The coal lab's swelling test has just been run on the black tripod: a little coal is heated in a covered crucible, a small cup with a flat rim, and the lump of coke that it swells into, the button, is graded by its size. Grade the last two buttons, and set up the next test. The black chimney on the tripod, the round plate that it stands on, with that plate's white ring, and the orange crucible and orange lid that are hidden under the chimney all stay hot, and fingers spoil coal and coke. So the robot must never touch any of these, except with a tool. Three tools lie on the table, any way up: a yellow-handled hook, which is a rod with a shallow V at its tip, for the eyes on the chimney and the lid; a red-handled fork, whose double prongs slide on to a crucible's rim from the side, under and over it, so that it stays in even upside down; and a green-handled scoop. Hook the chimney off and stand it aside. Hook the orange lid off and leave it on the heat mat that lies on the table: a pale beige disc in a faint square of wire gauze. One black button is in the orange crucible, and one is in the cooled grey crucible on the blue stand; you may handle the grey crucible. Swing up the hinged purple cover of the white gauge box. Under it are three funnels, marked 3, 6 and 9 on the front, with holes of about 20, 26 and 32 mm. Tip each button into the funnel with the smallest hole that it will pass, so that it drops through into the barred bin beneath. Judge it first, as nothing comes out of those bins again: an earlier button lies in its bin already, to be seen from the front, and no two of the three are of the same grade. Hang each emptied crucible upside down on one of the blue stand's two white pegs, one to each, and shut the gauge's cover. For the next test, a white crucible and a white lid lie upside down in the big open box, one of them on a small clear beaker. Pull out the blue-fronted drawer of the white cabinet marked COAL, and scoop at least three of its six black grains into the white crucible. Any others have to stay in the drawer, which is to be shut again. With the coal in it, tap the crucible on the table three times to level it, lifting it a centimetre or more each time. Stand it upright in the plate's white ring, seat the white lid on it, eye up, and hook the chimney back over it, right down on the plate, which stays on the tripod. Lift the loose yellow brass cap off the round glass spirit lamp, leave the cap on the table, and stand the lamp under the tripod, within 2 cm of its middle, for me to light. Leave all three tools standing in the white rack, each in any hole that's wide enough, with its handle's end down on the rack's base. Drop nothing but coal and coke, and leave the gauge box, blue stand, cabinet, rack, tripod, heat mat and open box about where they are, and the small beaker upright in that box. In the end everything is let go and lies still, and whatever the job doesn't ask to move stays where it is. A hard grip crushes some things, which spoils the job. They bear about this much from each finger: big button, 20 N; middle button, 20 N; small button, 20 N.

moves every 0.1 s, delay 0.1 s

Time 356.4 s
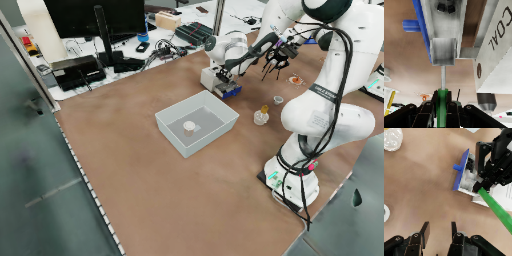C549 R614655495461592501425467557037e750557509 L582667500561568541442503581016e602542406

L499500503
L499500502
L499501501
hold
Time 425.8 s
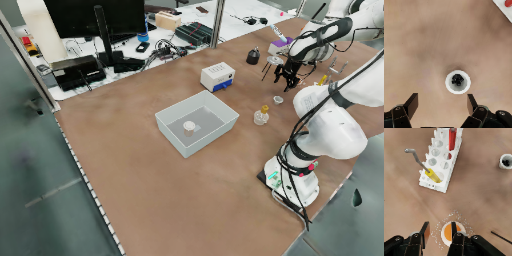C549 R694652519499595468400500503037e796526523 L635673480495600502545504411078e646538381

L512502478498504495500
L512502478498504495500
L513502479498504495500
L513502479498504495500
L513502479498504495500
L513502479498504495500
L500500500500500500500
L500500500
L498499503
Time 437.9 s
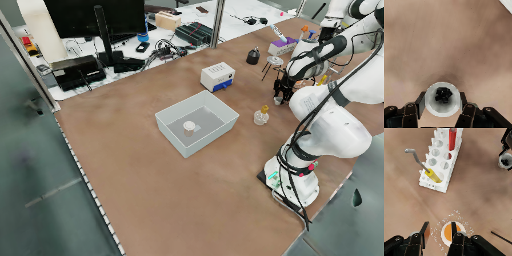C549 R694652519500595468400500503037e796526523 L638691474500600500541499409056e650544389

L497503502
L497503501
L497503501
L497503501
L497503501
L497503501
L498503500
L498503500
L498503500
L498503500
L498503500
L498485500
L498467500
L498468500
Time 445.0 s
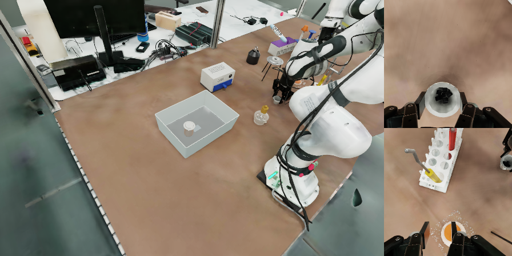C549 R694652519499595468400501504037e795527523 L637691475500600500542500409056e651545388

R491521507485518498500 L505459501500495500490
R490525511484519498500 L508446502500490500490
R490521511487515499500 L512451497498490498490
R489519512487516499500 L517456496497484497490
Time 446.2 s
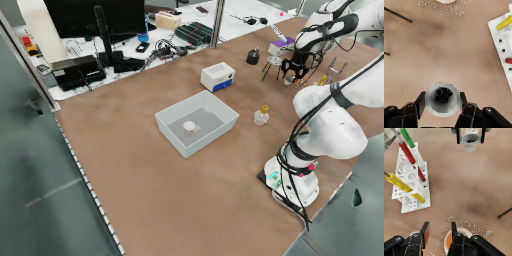C549 R689666527478574436416518550037e781532532 L647664491503600502577499436056e650542383

R497501510490512500500 L492475529497495504490
R497501511489513500500 L493473534497496504490
R499502511491511500500 L495476528497496503490
R501502512491511500500 L494476530497499503490
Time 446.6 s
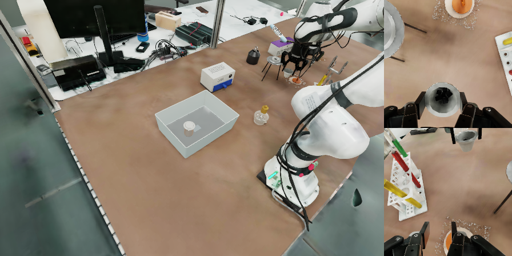C549 R688666529472570434421523557037e780533534 L647659500502600502578500438056e652545387

R501501512490512500500 L493476532497501503490
R501501513489514500500 L492474537497503503490
R503501512491512500500 L491477530497503504490
R505500513491512500500 L489477532497506504490
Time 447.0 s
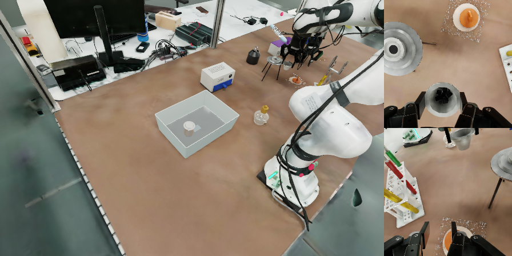C549 R687667532465564432428529563037e779534536 L647654510503600502578499437056e652549394

R506498514490513500500 L488477534497509504490
R507497515489514499500 L487476539497511504490
R507497513491512499500 L487478532497509504490
R508496514491513499500 L486479532497509504490
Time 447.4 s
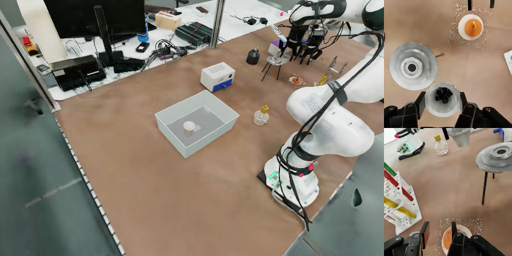C549 R688667537457558431437535569037e779535539 L645650523503600502571499430056e649555403

R508494513491513499500 L486481530498510504490
R508493513491514499500 L488481529498510504490
R509493512491513499500 L488482526498508504490
R508493510493511499500 L489483521498506504490
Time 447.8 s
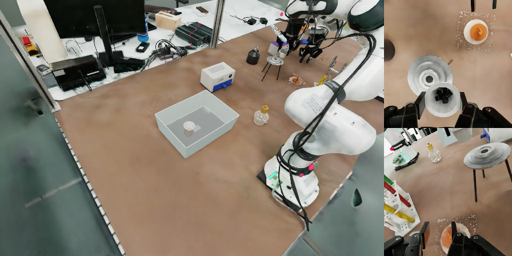C549 R689666541451554432443539572037e779535540 L644648531503600501564499424056e646560411

R508492509493511498500 L491489514498504504490
R508491509493511498500 L492493507498503504490
R508490509493510498500 L494496502498501503490
R509489509493510499500 L494496500498501503490
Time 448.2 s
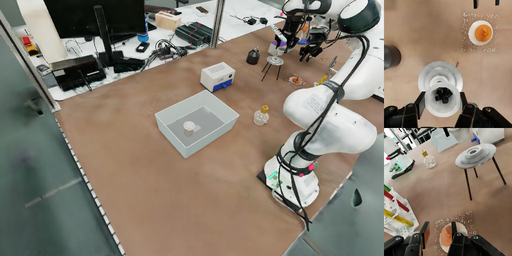C549 R690666544445551434450544575037e780535542 L643648536502600501560500420056e644565416

R509488508493510499500 L494495499498500503490
R509488508493510499500 L494494500
R509488507493510499500 L494494500
R508488505495508499500 L494492499
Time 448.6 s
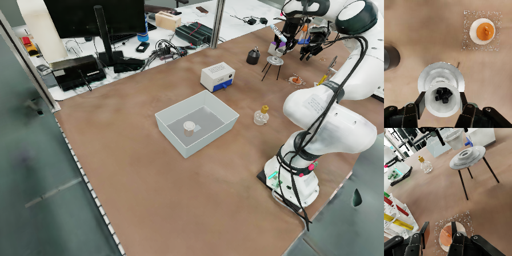C549 R691665547442549435454547576037e781535542 L642651537501600500560500420056e644566417

R508489502496506500500 L494490498
R507489499497505500500 L495488498
R506489498497504500500 L495486498
R506489498497504500500 L496486498
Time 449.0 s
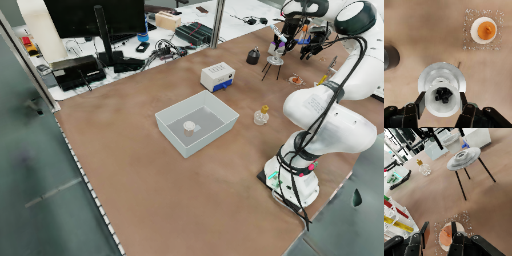C549 R691665548440548436457548576037e781535543 L642652537501600500559500420056e644567418

R506490498497504500500 L495486498
R506490499498504499500 L495487497
R506490499498504499500 L495487497
R506490499498504499500 L495487497
R506491499498504499500 L495487497
R507491499498504499500 L495487497
R506492499498503500500 L495487497
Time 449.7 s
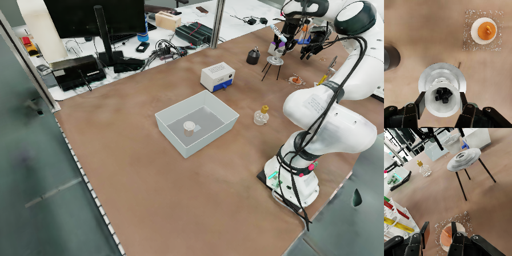C549 R691664548440547436457549576037e782534543 L642651537501600500559500420056e644567418

R505493500499503500500 L495488497
R504494500499503500500 L495490496
R504495500499503500500 L496493496
R504495500 L497495496
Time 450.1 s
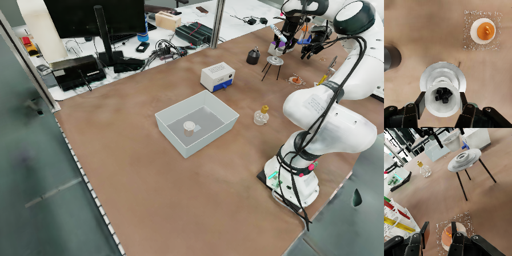C549 R692663548440547436458549576037e782534542 L642650538501600500559499419056e643567418

R504495500 L497495496
R504495500 L497495496
R504495500 L497496496
R504495500 L496496496
R503496500 L496496496
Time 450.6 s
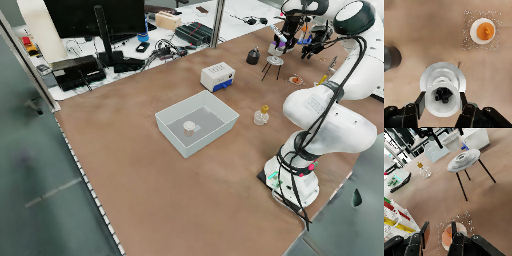C549 R692663548439547436459550576037e783533542 L642649538501600500559499419056e643567418

R501498499 L496496496
L496496496
L496496496
R498501499 L498496496
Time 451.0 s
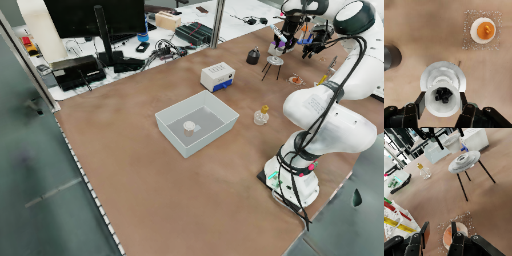C549 R693662548438546437459550577037e784533541 L641649537501600499559499420056e643567418

R498501500 L500497497
R498501500 L501497497
R498501500 L501497497
R498501500 L501497497
R498501500 L501497497
R498501500 L501497497
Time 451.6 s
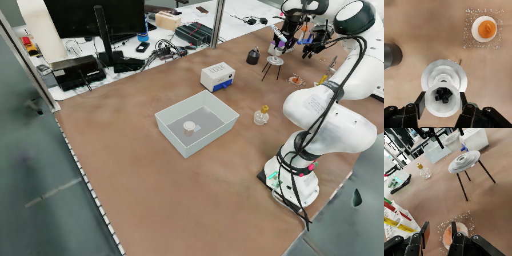C549 R693662548438546437459550577037e784533541 L641649537499600499560500420056e643567418

R498501500 L501498497
R499501500 L501499498
R499501501 L500501498
L500502498
